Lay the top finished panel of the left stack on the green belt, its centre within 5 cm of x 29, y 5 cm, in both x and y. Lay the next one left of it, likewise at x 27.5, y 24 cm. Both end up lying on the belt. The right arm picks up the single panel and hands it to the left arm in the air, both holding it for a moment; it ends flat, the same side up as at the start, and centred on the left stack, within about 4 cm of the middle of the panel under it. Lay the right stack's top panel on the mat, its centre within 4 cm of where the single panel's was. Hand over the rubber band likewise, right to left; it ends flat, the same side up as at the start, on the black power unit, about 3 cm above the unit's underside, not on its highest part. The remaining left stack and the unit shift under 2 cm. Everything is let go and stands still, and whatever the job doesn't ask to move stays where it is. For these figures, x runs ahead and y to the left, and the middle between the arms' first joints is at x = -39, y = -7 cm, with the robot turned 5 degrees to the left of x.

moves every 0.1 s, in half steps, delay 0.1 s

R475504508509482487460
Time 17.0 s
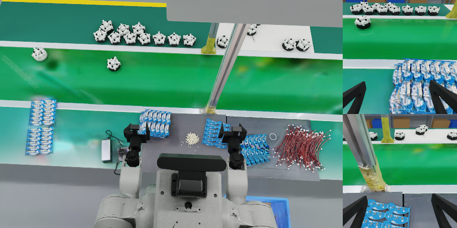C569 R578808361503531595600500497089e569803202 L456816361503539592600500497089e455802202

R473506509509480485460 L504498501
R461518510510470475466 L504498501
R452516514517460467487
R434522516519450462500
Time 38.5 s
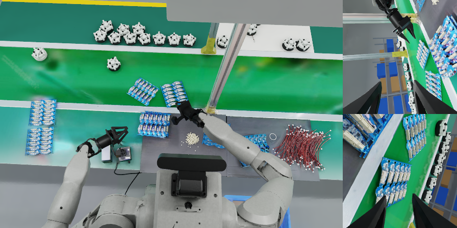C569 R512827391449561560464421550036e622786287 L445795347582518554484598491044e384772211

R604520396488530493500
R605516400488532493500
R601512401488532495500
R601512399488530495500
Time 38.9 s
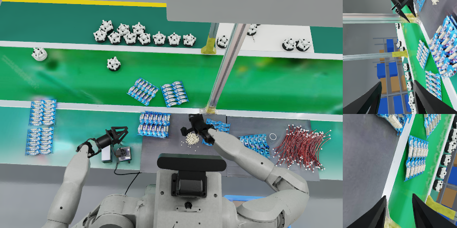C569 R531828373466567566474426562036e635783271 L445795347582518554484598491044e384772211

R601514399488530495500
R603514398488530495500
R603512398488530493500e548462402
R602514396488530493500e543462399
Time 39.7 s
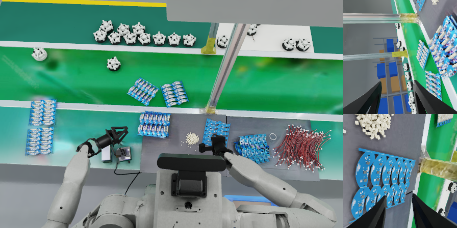C569 R562830345491574567495432573036e650772243 L445795347582518554484598491044e384772211

R595602392491516496500e515464387
R573590412491510496500e508472409
R555572431491508496500e506478433
R537548448493504498500e506484457
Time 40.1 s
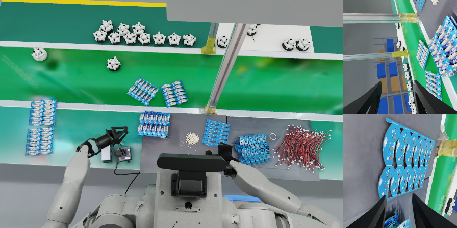C569 R572839336497575566499434575036e652768232 L445795347582518554484598491044e384772211

R515526468
R504506491
R504498499
R504500499
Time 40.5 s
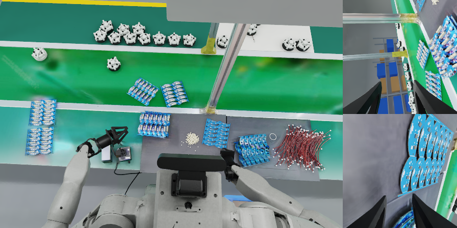C569 R574843332497576564499436576036e652767228 L445795347582518554484598491044e384772211

R503500497
R503502497
hold
hold
hold
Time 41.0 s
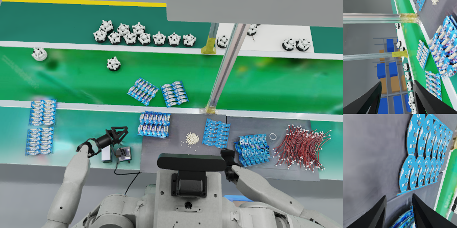C569 R574842332498576565499435576036e653767228 L445795347582518554484598491044e384772211

hold
R502506500500502500464
R504512501500502500464
R502512500500502500479
R501514498e479520474
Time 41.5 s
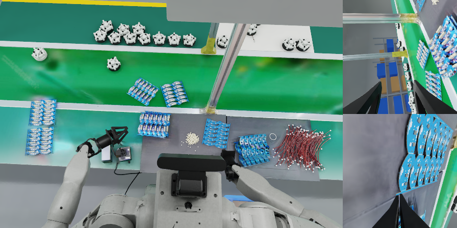C569 R575843332499576565499435576000e652768227 L445795347582518554484598491044e384772211

R501516498498502500500e474524469
R497520488
R494522485
R496516493
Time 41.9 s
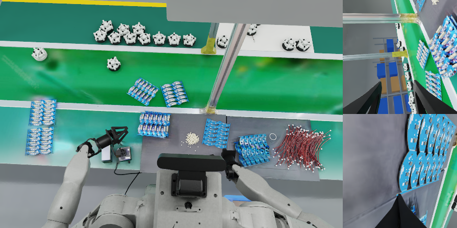C569 R576845333499576565499435576000e649770224 L445795347582518554484598491044e384772211

R497514497e475520475
R495514497e472524470
R493520489
R493520489
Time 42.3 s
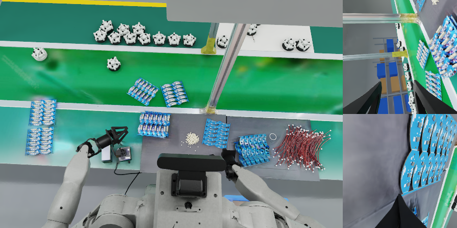C569 R576847333499576565500435576000e646773221 L445795347582518554484598491044e384772211

R499516494
R498514499e476518477
R497514497e470522472
R492518492
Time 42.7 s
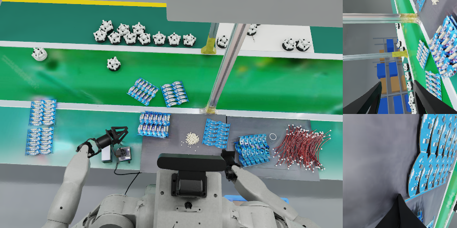C569 R577849334500575566499434575000e644775219 L445795347582518554484598491044e384772211

R491518490
R500500500500500500500
R500500500
hold
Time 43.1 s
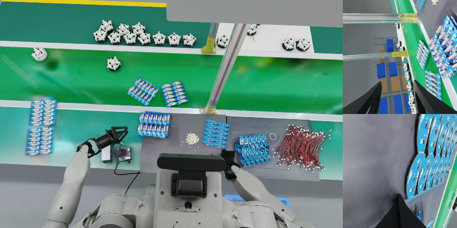C569 R576849334500575566499434575000e642776217 L445795347582518554484598491044e384772211

R498502499
R497502495
R496500491496500501500
R496498491
R496498491497502503500e482508478
R499498496e478514477
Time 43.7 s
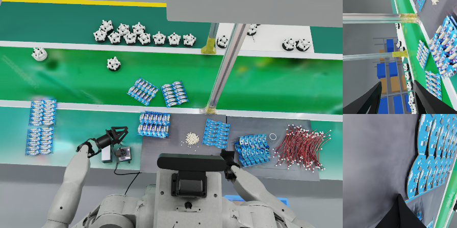C569 R576849333499576565499435576000e641777217 L445795347582518554484598491044e384772211

R494500499
R491502513
R497500532
R500498543e477528514
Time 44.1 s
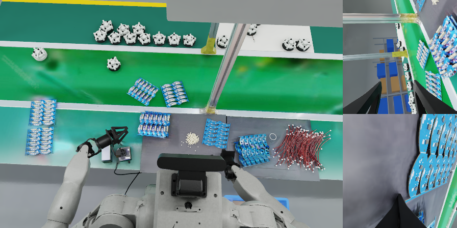C569 R576849336499577564500436577000e638779216 L445795347582518554484598491044e384772211

R503496545e472530513
R500498541
R500498541
R503498538
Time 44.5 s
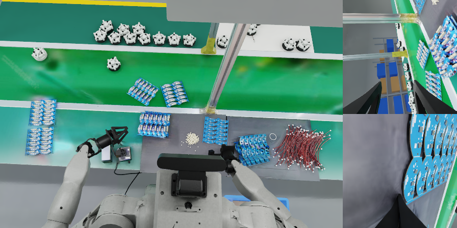C569 R577849342499577564500436577000e635783218 L445795347582518554484598491044e384772211

R502498533
R497498513e484514500
R495500497e484508485
R474502488
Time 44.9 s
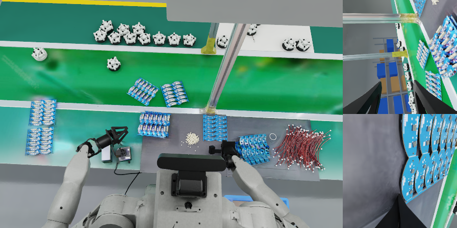C569 R577848346500576565500435576000e634785221 L445795347582518554484598491044e384772211

R456502488
R441500496
R435498504
R439498505e449538502
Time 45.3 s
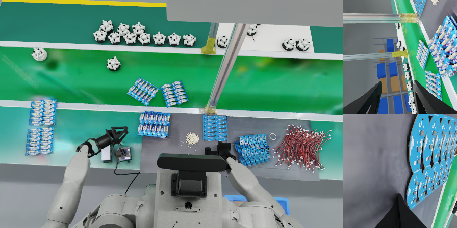C569 R568848344500576564500436576000e629789220 L445795347582518554484598491044e384772211

R450498506e448536496
R455498503
R474500502
R483500504
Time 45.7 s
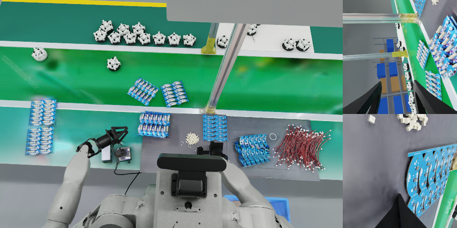C569 R559849344498577564500436577000e621794220 L445795347582518554484598491044e384772211

R483498504e465518492
R481496507e460520487
R474500502
R478504495
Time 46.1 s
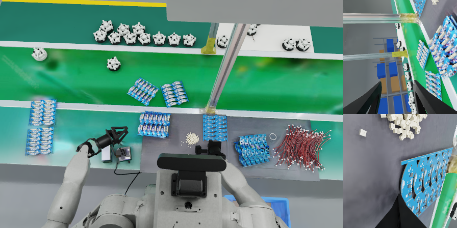C569 R557847346500576565501435576000e617796220 L445795347582518554484598491044e384772211

R483504496
R484502500e469514491
R487500499e466514486
R487500499
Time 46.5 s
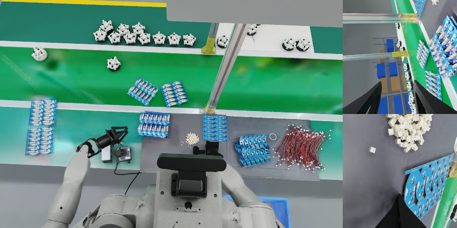C569 R554848346500576565500435576000e614798219 L445795347582518554484598491044e384772211

R495504495
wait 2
R499500504
R500500510
R499500515
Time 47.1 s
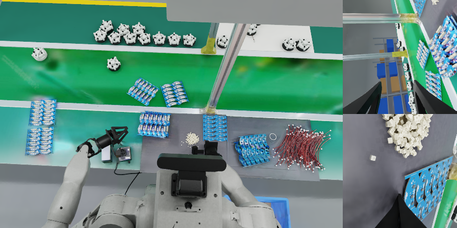C569 R554849345499577564501436577000e611799218 L445795347582518554484598491044e384772211

R500498518
R499498521e479512507
R498498519e476512504
R496498517
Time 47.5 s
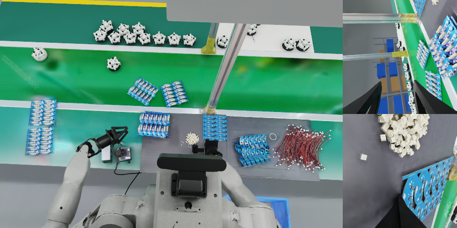C569 R555848348500576564500436576000e610800220 L445795347582518554484598491044e384772211

R496500516
R498498519
R498496519
R500500500500500500500
